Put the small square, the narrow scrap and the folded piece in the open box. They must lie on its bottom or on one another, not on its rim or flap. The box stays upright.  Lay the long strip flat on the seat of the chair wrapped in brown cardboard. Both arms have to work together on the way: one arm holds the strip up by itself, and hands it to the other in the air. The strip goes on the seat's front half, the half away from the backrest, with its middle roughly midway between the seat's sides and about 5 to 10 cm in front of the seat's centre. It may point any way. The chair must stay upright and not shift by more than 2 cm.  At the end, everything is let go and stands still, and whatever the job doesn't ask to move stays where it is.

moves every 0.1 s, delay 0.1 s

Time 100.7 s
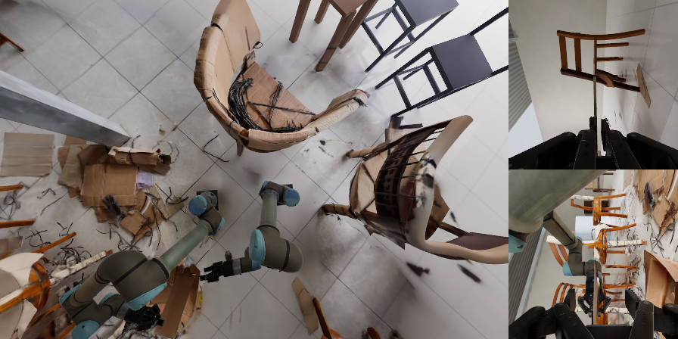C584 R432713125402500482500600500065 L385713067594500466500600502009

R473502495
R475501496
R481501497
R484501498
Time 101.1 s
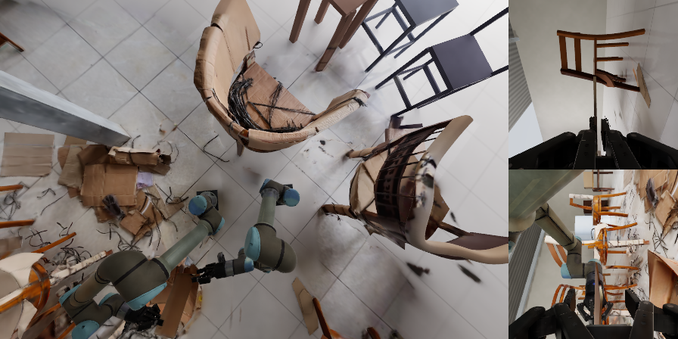C584 R422713124402500482500600500065 L385713067594500466500600502009

R490501498
R493501499
R497501499500500500460
R499501500500500500460
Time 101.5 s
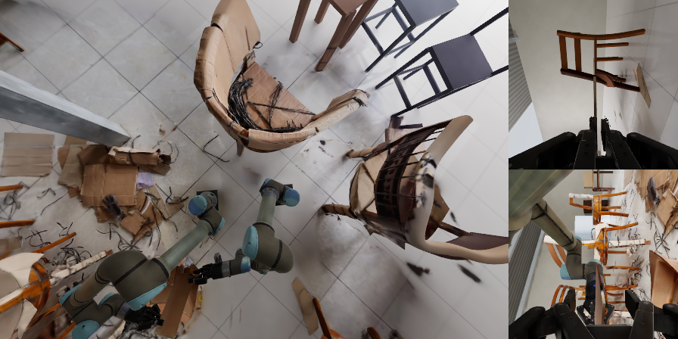C584 R418713123402500482500600500065 L385713067594500466501600502009

R500501500500500500460
R500501500500500500460
R500501500500500500466
R500501500500500500477
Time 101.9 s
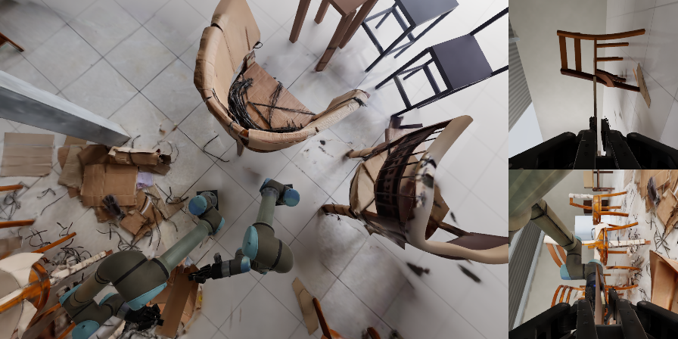C584 R418713123402500482500600500016 L385713067594500466501600502009

R500500500500500500491
R500500500500500500492
R500500500500500500492
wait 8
L500500500500500500540
L500500500500500500540
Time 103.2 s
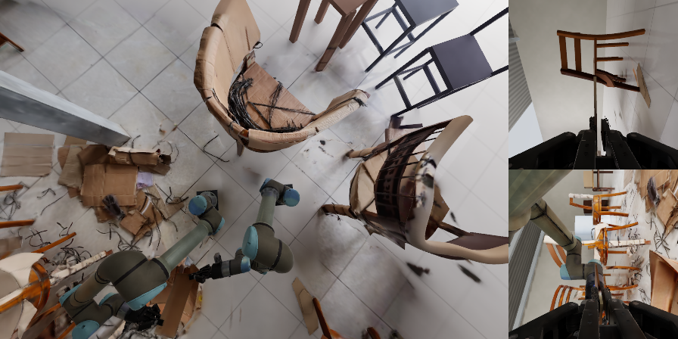C584 R418713123402500482500600500009 L385713067594500466501600502009

L500500500500500500540
L500500500500500500528
L500500500500500500516
hold
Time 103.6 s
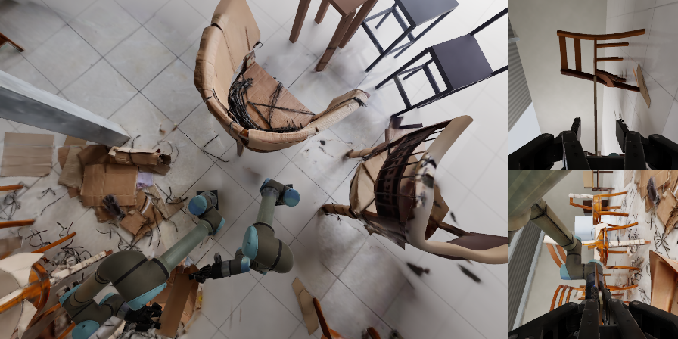C584 R418713123402500482500600500009 L385713067594500466501600502048

hold
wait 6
L489501504
L479502507
R501495501 L459504514
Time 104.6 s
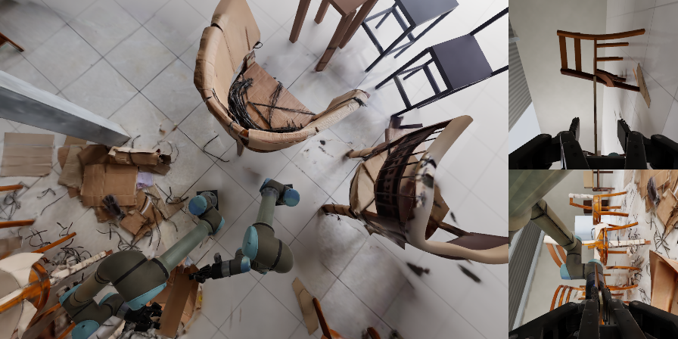C584 R418713123402500482500600500009 L383713068594500466501600502050

R502490501 L450506518
R504474504501501500492 L451506518
R507462505 L463504514
R510447509501503500492 L481501507
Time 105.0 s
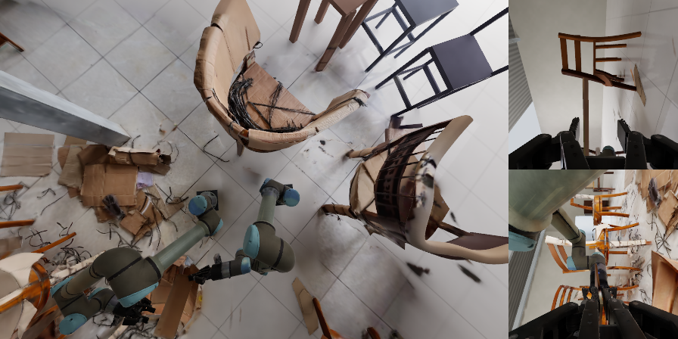C584 R419708124402500483500600501009 L368715074594500466501600501050

R512442511 L491500503
R513433516500504500492
R514430519500503500492
R514426525499504500492
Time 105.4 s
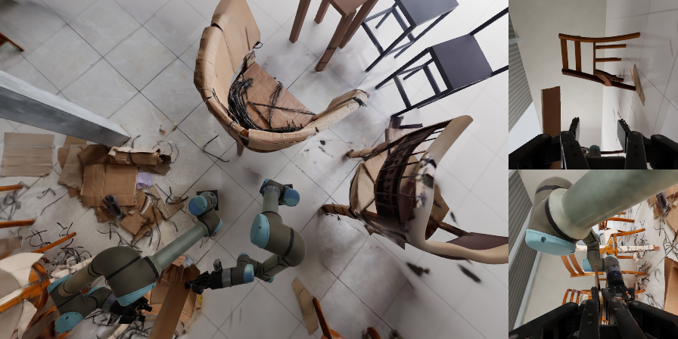C584 R423687128401501486501600501009 L364715075594500466501600501050

R514425528499504501492
R511427536498505501492
R508430540498506501492
R503435550498508500492
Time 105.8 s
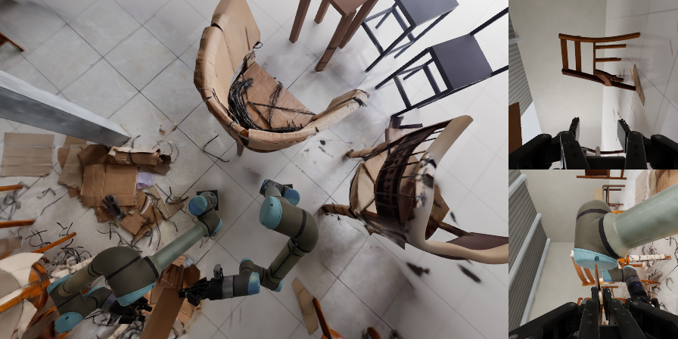C584 R427664137400500491500600501009 L364715075594500466501600502050

R500438555498510500492
R496446563499513500492
R493451566499514500492
R491459571501516500492
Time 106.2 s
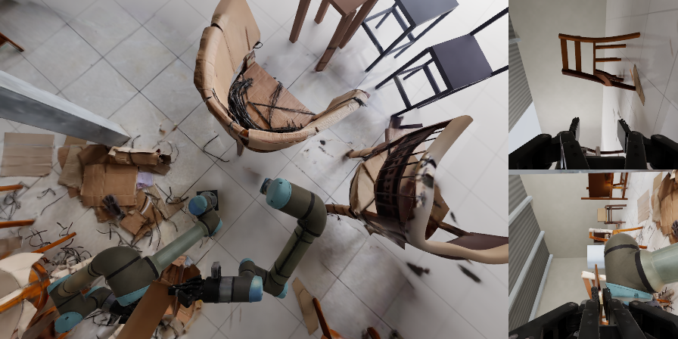C584 R427640159400500505500600499009 L364715075594500466501600502050

R492461573501516500492
R493466576501517500492
R494466577500517500492
R496469578500518500492
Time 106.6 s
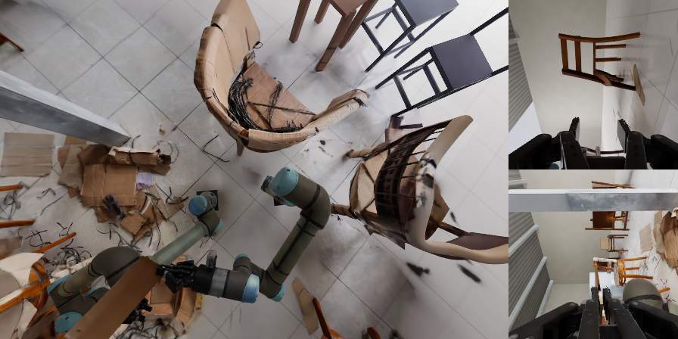C584 R424629181402500522500600500009 L364715075594500466501600502050

R498470578500518499492
R501472578500518499492
R503472579500518500492
R508472578500517501492
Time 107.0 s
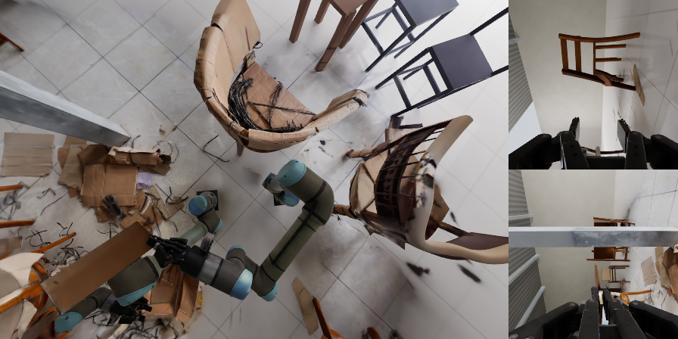C584 R423617213411501546501600500009 L364715075594500466501600502050

R511472578500517500492
R516473576500516500492
R519472577499516500492
R526472574500514500492
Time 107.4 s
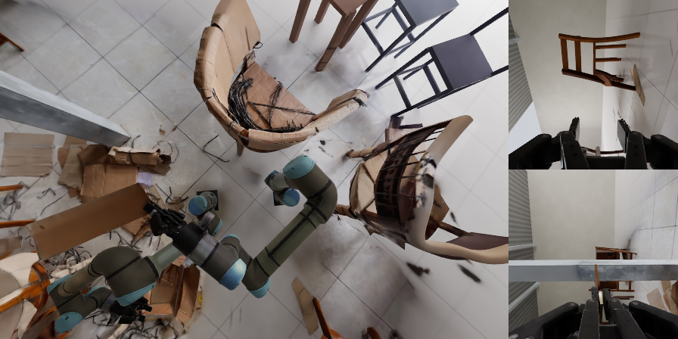C584 R426609237421501561501600500009 L364715075594500466501600502050

R530471572500513500492
R538471568500511500492
R541471566500511501492
R549471560500509501492
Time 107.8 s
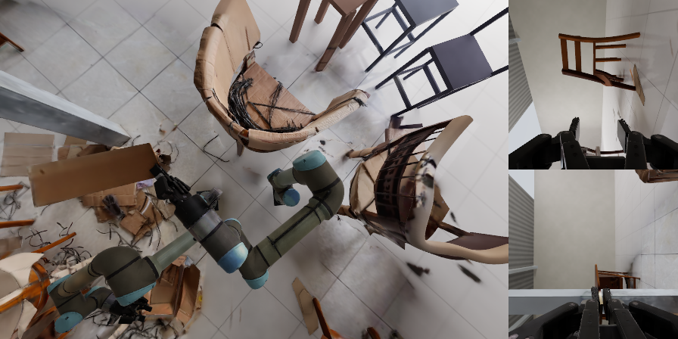C584 R437598266433501575501600500009 L364715075594500466501600502050

R552471556500507500492
R560471550500505500492
R562472547500504500492
R565474541
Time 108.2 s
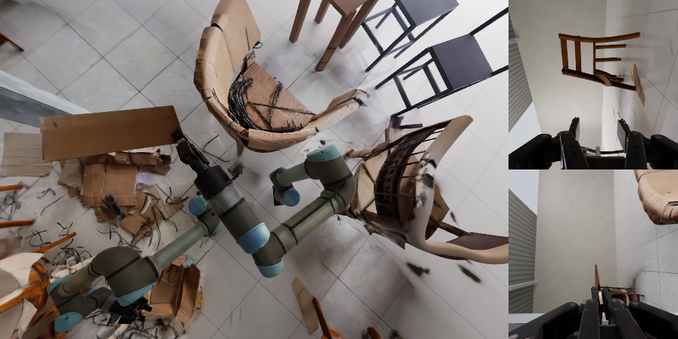C584 R456587285440501580501600500009 L364715075594500466501600502050

R567475539500502500492
R570477536
R571478535
R573481534
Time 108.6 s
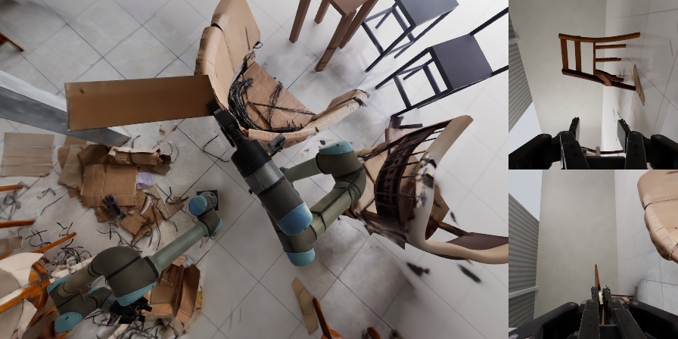C584 R480579299442500581501600500009 L364715075594500466501600502050

R574483534499499500492
R574486534
R574488535499497501492
R572493536500497501492
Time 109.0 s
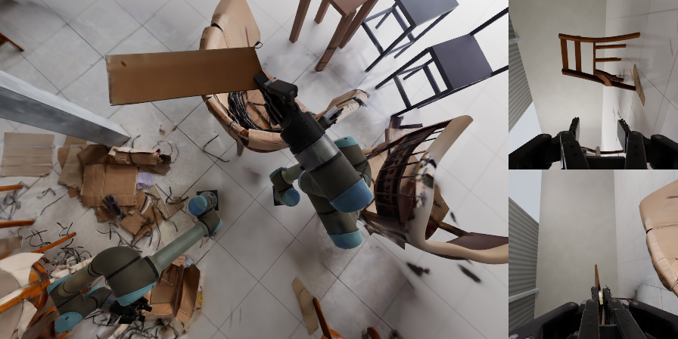C584 R506573311441501581501600500009 L364715075594500466501600502050

R573496538500496500492
R571500540500496500492
R571503543500496500492
R569508544500496501492
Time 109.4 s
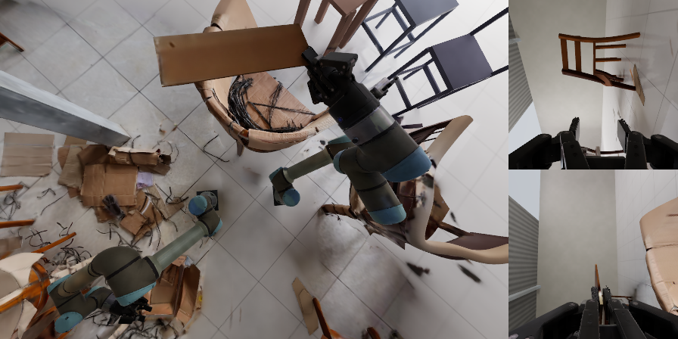C584 R529571323438501578501600500009 L364715075594500466501600502050

R567511545500496501492
R563515544500497500492
R558517543500497500492
R543515534
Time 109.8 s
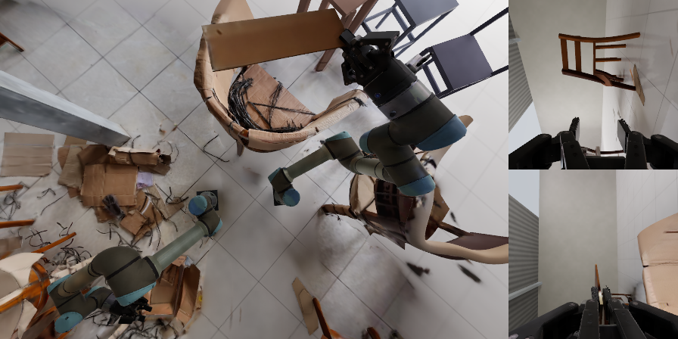C584 R555576340434501575501600500009 L364715075594500466501600502050

R530512525500498501492
R514506511
R507503506
hold
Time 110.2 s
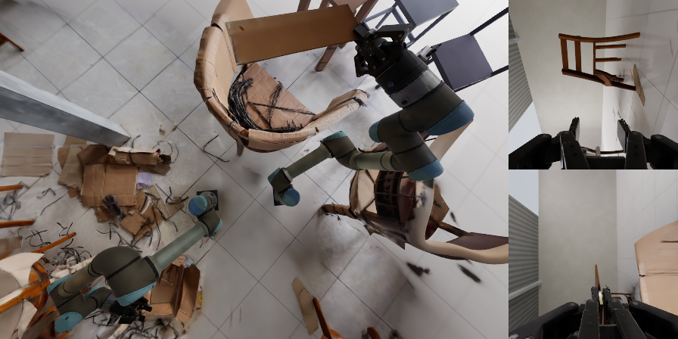C584 R565579348432500574501600501009 L364715075594500466501600502050

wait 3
R508503506
R515505511
R532512525499499500492
R543517535499498500492
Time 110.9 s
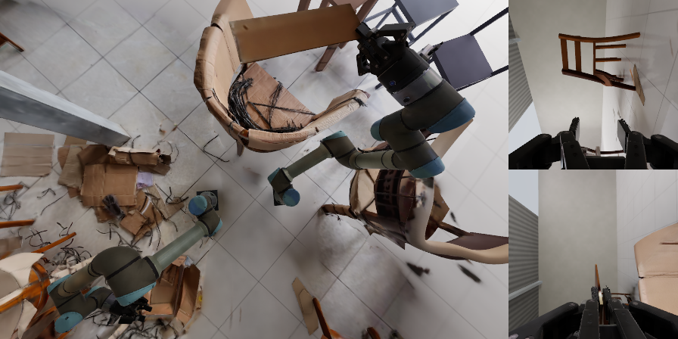C584 R568580350432500573501600501009 L364715075594500466501600502050

R552527545499497500492
R551531548500497500492
R547539550500496500492
R544543550500496501492
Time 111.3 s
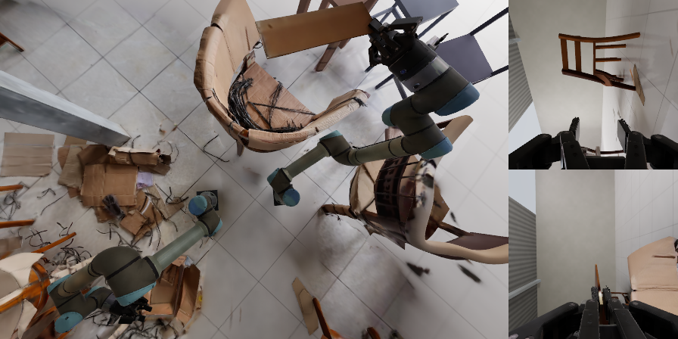C584 R586590366430501571501600500009 L364715075594500466501600502050

R540550548499497501492
R539552545499497501492
R538556542
R538558538
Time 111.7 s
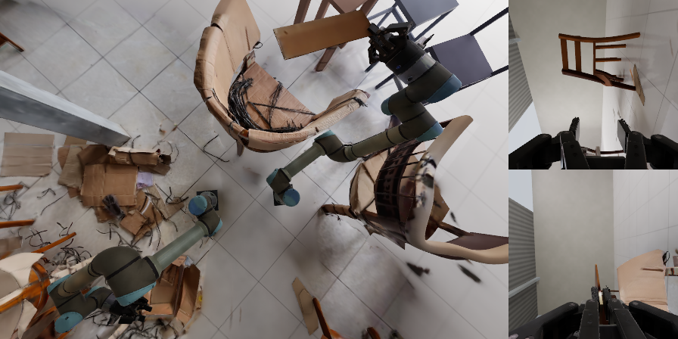C584 R601607383427501568500600499009 L364715075594500466501600502050

R535563532500499501492
R534566529
R529571523
R525572520500499499492
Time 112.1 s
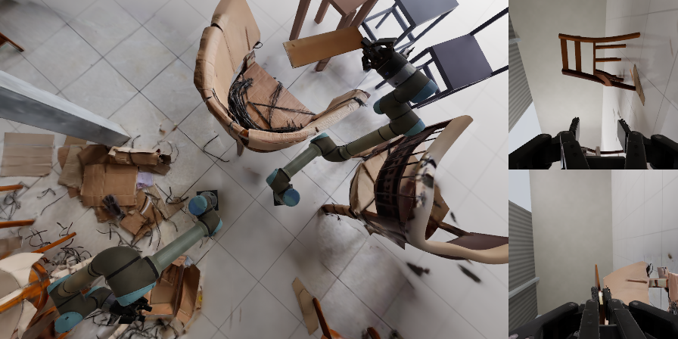C584 R613630395426500567499600499009 L364715075594500466501600502050

R520576515500498499492
R517577512
R508579509500497500492
R501578507501496500492
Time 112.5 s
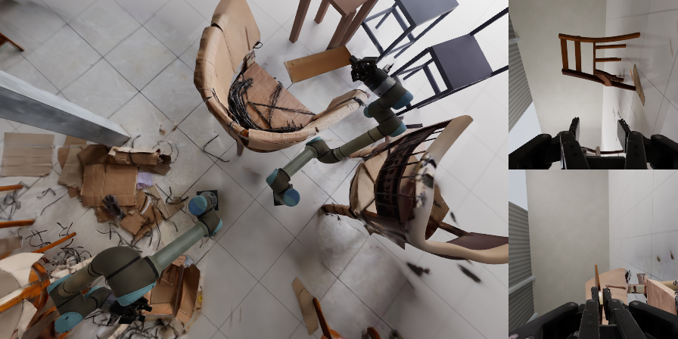C584 R621657400425501566500600499009 L364715075594500466501600502050

R489577507501494500492
R481575508500494500492
R466569511500492500492
R457563512499491500492
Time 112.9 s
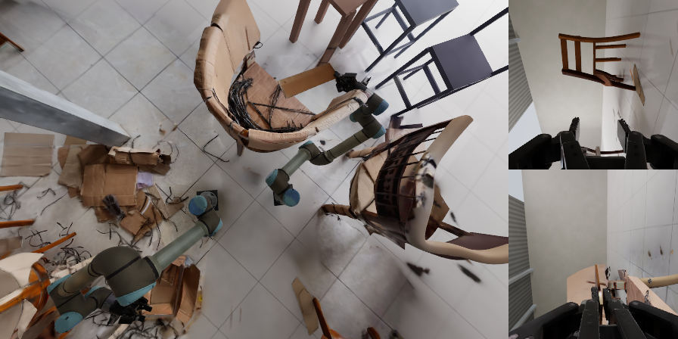C584 R617684403421500561501600500009 L364715075594500466501600502050

R443551514500488500492
R438543515499486500492
R431530517499482501492
R429524518499480501492
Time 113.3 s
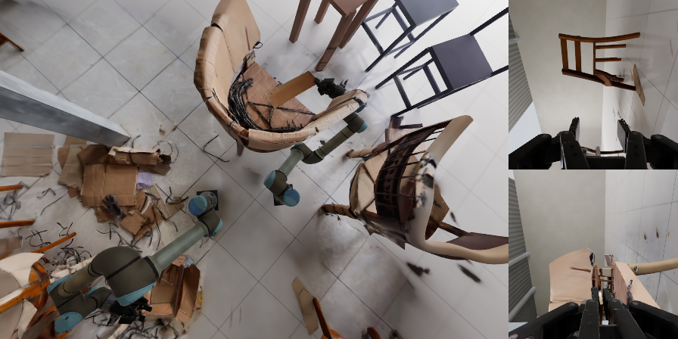C584 R597702408412501548501600500009 L364715075594500466501600502050

R432520515499479501492
R438519510500479501492
R456524504501483500492
R470528501502487500492
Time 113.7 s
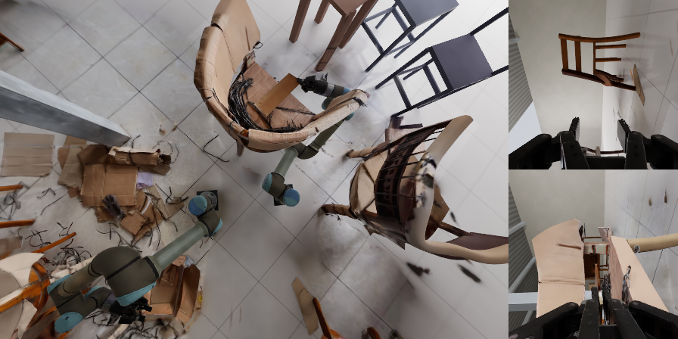C584 R573711413403500524499600498009 L364715075594500466501600502050

R486528499501493499492
R493524499500497500492
R499517500
R500511500
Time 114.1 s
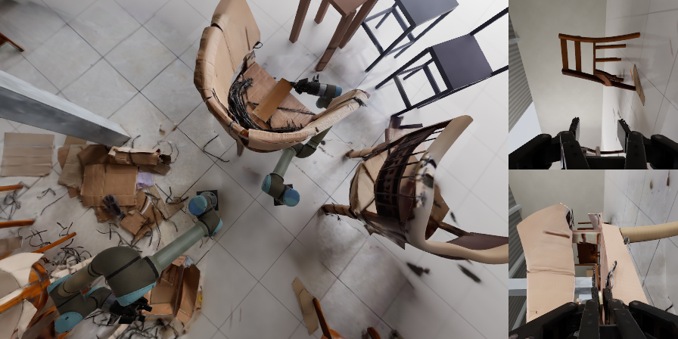C584 R568720413401500516500600500009 L364715075594500466501600502050

R500504500
R500503500
hold
hold
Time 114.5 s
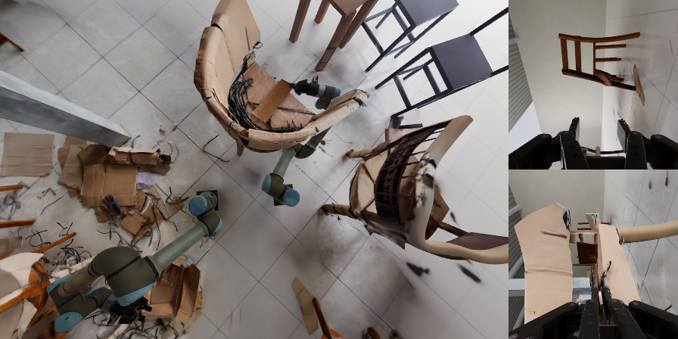C584 R568722413401500516500600499009 L364715075594500466501600502050

hold
R500501500500500500540
R500500500500500500540
R500500500500500500540
R500500500500500500530
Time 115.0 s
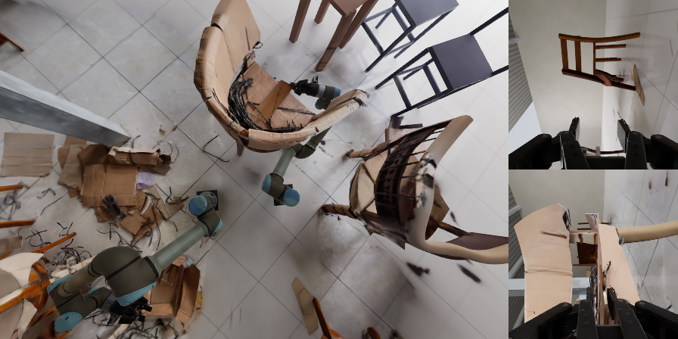C584 R568722413401500516500600500026 L364715075594500466501600502050

R500500500500500500518
R500500500500500500506
hold
hold
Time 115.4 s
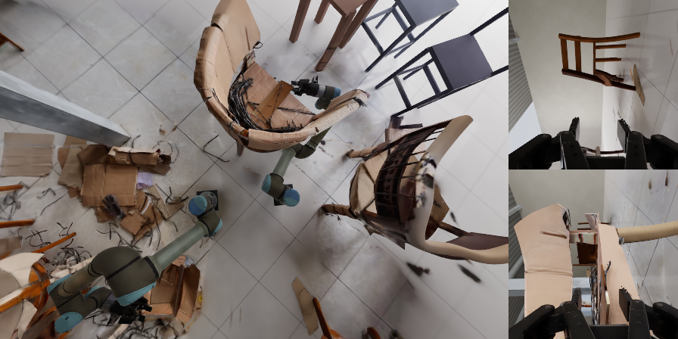C584 R568722413401500516500600500051 L364715075594500466501600502050

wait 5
R504500501
R507500503
R518499506
R526497508
R536493505501503500500
R539490502501506499500
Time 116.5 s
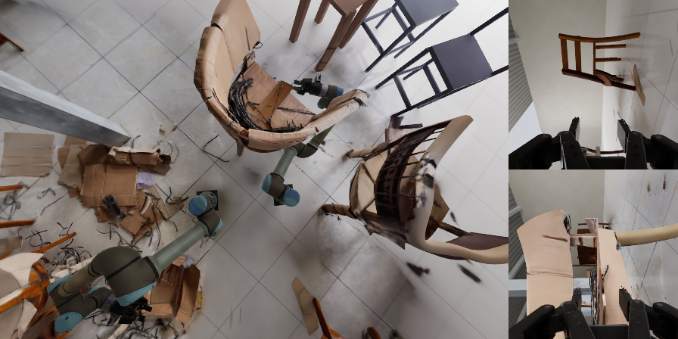C584 R574722416401500516499600499051 L364715075594500466501600502050

R543485493501511499500
R544484489500514499500
R542481481500516500500
R539484481500516500500
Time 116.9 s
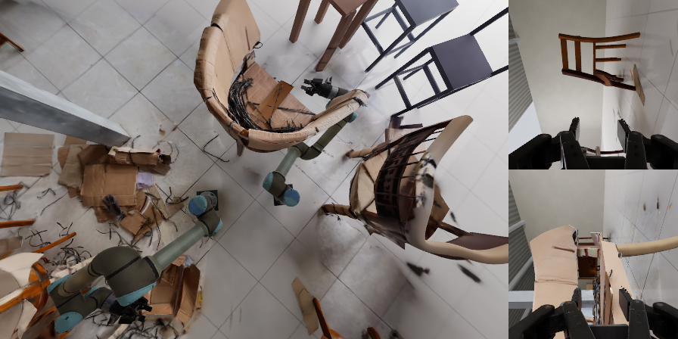C584 R589717413404500529501600500051 L364715075594500466501600502050

R528488483500512500500
R520492488500509500500
R509497494500504500500
R505499497
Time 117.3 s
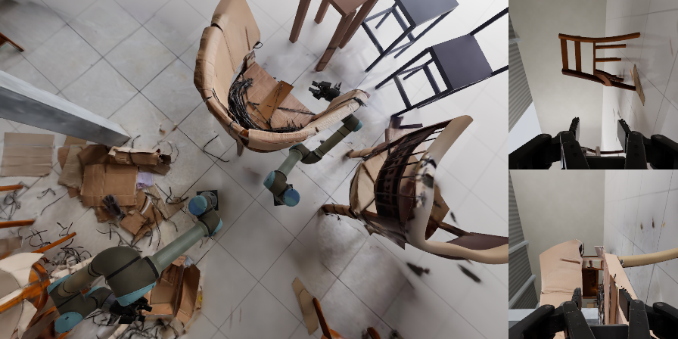C584 R599713408410501543501600500051 L364715075594500466501600502050

hold
hold
hold
hold
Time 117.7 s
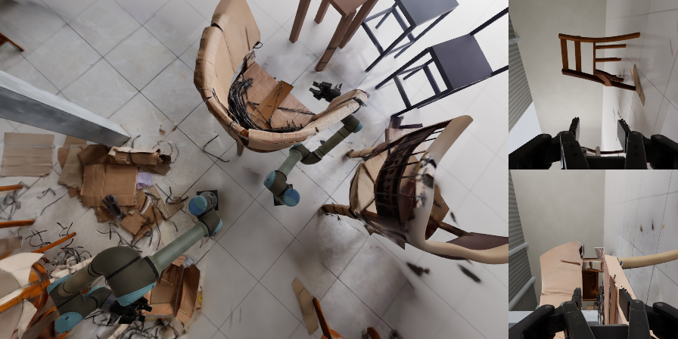C584 R599713407410501544501600501051 L364715075594500466501600502050

hold
hold
hold
hold
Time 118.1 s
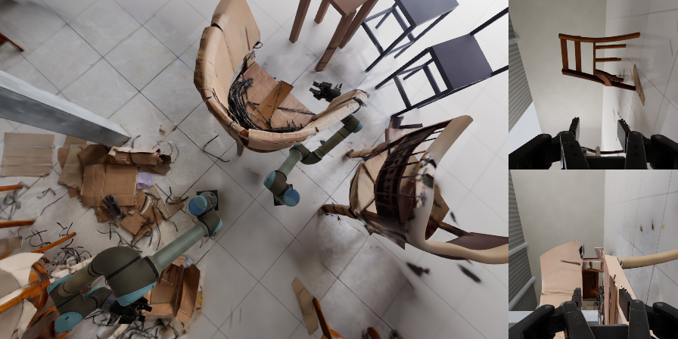C584 R600713407410501544501600501051 L364715075594500466501600502050

hold
hold
hold
hold
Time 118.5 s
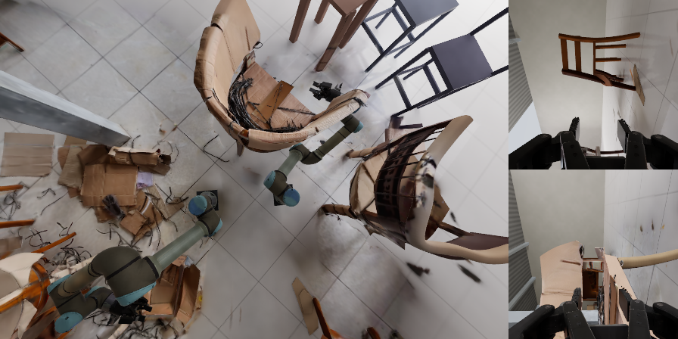C584 R600713407410501544501600501051 L364715075594500466501600502050

hold
hold
hold
hold
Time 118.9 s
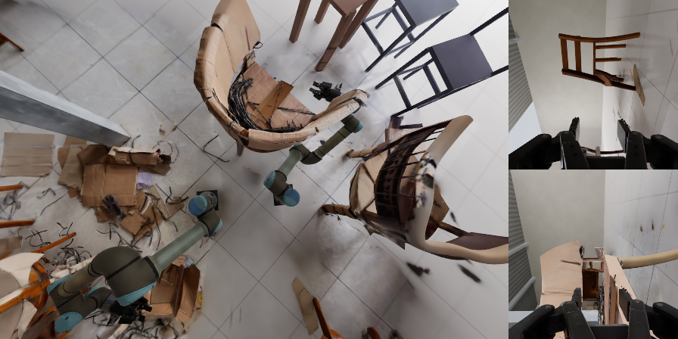C584 R600713407410501544501600501051 L364715075594500466501600502050

done
